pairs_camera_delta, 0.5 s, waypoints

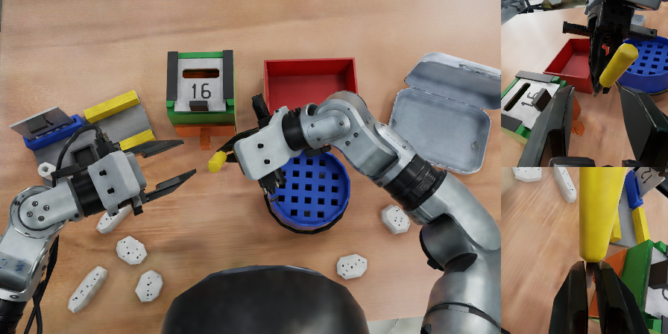R -34 -20 597, -82 22 53, -37 -91 -19, 5. L -87 -9 540, 86 -35 38, 38 93 -1, 35. Camera 689, 0 -25 -97

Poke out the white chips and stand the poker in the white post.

R: position x=+8 y=-7 z=-2 rotation rx=-2.7 ry=-2.0 rz=+2.0 grip=-5 | L: position x=+18 y=-3 z=-3 rotation rx=+2.5 ry=-2.3 rz=+2.4 grip=-1
